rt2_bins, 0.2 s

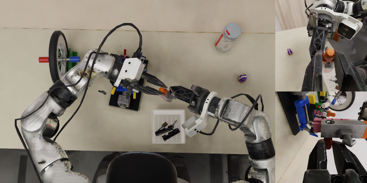R 275 -78 177, 42 80 -42, 8 43 90, 10. L 260 -40 223, -29 -94 -20, -95 30 -4, 12. Camera 72 8 938, 25 1 -97, 5 -100 0

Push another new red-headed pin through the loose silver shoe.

0 126 129 128 128 128 129 255 128 128 128 128 128 128 255
